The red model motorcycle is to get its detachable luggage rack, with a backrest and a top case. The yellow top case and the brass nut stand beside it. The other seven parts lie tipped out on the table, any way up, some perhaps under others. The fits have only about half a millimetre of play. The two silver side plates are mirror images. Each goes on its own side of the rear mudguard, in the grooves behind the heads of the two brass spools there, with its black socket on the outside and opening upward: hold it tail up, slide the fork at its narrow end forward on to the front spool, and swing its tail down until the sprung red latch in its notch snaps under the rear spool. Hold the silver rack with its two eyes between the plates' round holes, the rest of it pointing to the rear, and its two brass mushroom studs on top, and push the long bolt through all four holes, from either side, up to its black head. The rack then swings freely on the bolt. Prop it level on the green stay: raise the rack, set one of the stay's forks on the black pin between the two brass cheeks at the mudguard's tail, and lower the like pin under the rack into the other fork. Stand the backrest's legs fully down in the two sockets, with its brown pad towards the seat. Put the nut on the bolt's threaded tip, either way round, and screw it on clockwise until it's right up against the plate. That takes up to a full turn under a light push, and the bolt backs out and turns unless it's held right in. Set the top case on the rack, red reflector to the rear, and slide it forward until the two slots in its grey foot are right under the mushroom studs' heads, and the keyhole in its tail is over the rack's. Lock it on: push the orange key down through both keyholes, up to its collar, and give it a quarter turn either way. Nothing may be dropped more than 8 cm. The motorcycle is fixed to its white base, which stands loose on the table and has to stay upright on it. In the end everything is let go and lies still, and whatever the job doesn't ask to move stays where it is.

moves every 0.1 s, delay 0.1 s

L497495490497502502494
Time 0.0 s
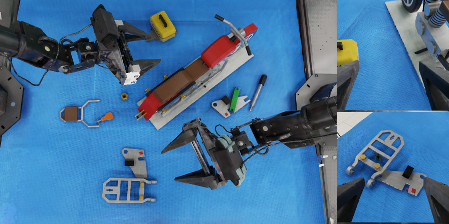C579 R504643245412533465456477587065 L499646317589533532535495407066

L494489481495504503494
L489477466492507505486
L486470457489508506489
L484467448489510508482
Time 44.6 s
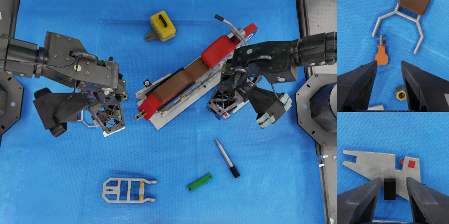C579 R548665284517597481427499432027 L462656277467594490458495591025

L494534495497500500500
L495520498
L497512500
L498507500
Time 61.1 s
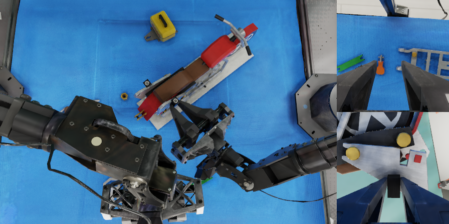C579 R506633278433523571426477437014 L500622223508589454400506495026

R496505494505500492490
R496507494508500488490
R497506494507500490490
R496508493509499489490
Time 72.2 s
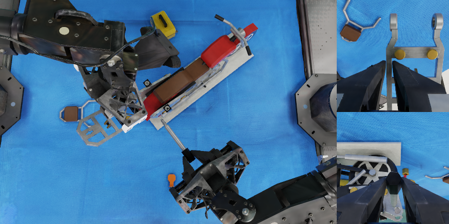C579 R516637249470586540420501439016 L474626273481597487561501421006

R498497499 L503499500
R499497500 L502499500
hold
hold
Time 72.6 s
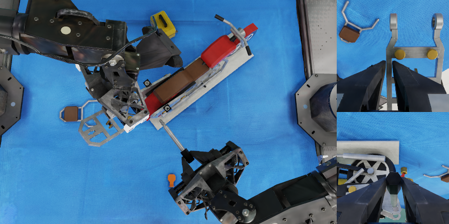C579 R515637249470586540421500439016 L475626273482597486561500421006

hold
R498499502 L502502501499500499495
R496499504500499500490 L504503502
R495498505 L505505503
R495499506 L504505502
R497499504 L503503501
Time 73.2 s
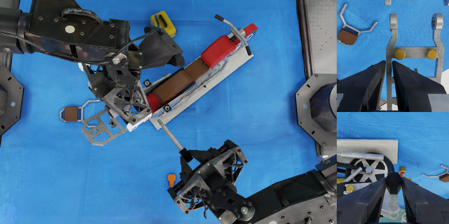C579 R514637250469586540422501438016 L476627274483597486562499422006

R498499502
hold
hold
hold
hold
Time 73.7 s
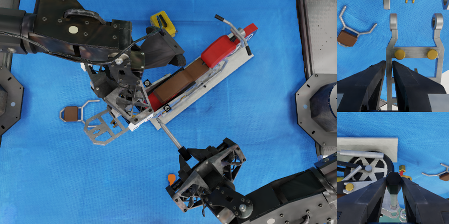C579 R514636250469586540421500438016 L477627274483597486562499421006

R500501501 L500499500
R501502501 L501499500
R501502501
hold
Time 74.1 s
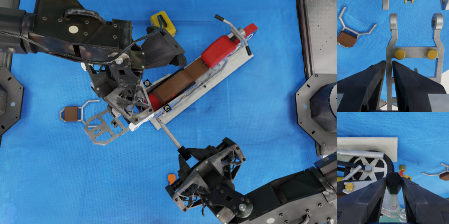C579 R514636250469586540421500438016 L477627274483597486562499421006

R501501501
R502501501
R502502501
R501501501
R501501501
R501501501
R501501501
R501501500
R501501500
R502501501
R501502501
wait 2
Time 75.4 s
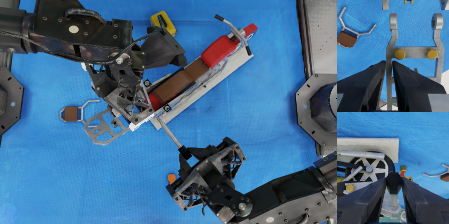C579 R514637251469586540421501438016 L477627274483597486561499421006

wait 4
L502501502
L503502504
L505503505
L506504506
L506504506
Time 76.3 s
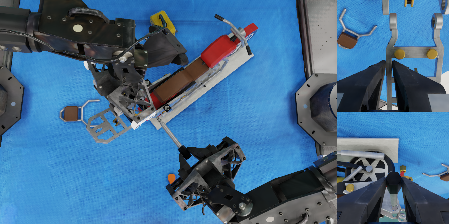C579 R514637251469586540421501438016 L478628275483597485561499421006

L505503505
L506503505
L507503505
L505503504
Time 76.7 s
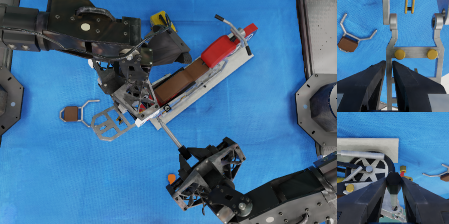C579 R514637251469586540421501438016 L480629276482597485561499421006

L503502503
L502500502
L502500502
L502500502
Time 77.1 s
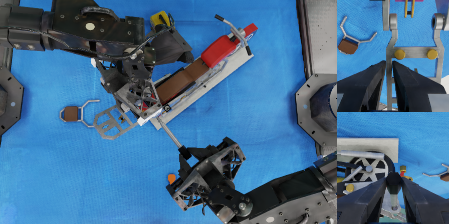C579 R514637251469586540421501438016 L480630277482597485561499421006

hold
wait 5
R500499501499500500490
hold
hold
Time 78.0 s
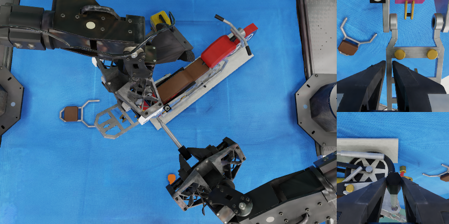C579 R514637251469587539421500438016 L481630277483597485561499421006

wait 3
R499501502
R497503504501499500490
R496504505
R495503506
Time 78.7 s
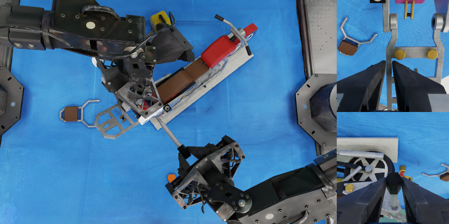C579 R513637252469586539422500438016 L481630277483597485561499421006

R494503506
R495502505
R495503505
R494503505
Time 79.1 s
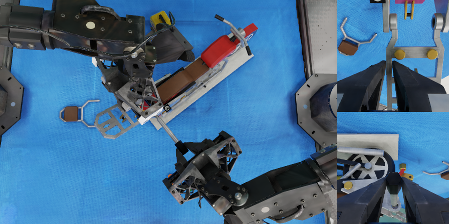C579 R512637254468586539422500437016 L481629277483597485561499421006

R494503504
R494503505
R493503506
R493503506
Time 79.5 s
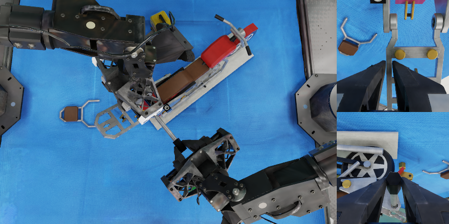C579 R511637255468586539423500437016 L481630277483597486562499421006

R492503506
R492503507
R492503506
R491504507
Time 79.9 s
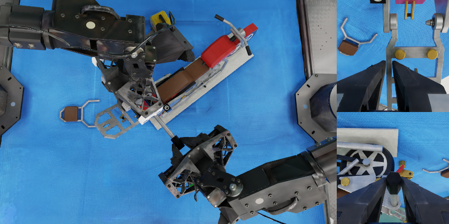C579 R510637257468586539423500436016 L481630277483597486562499421006

R491504508
R493504507
R492504508
R490504510500501499490
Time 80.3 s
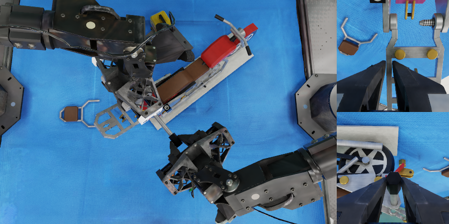C579 R509637258468586539423500436016 L481630277483597485561499421006

R491503510
R492503508
R492504507
R492504508
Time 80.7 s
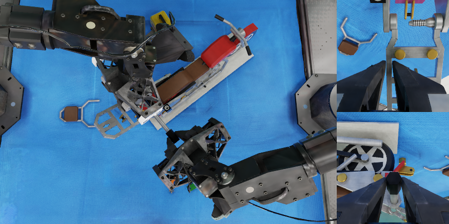C579 R507637260468587539423500436016 L481630277483597485561499421006

R491504509
R490503509
R491504508
R492504508
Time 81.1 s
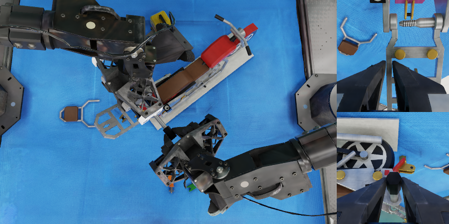C579 R505637262468587539423500436016 L481630277483597485561499421006

R491504509
R492503508
R491504509
R491504509
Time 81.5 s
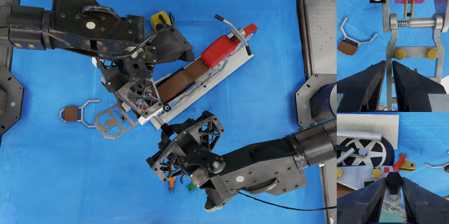C579 R504637263468587539423500436016 L481630277483597485561499421006

R492504509
R491504509
R490504511
R490504511
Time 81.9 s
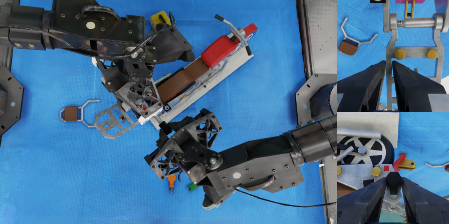C579 R503637264469587538423500436016 L481630277482597486561499421006

R500500500500500500490
R500500500
hold
hold
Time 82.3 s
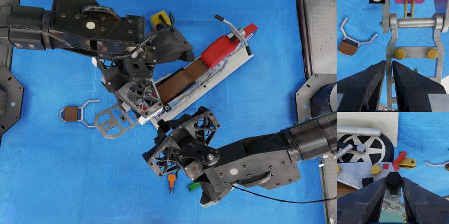C579 R502637265469587538423500437016 L481630277483597485561499421006

hold
R498501501
R496501503
R496501504
R494501505
R493501508
R493501508
R492501510
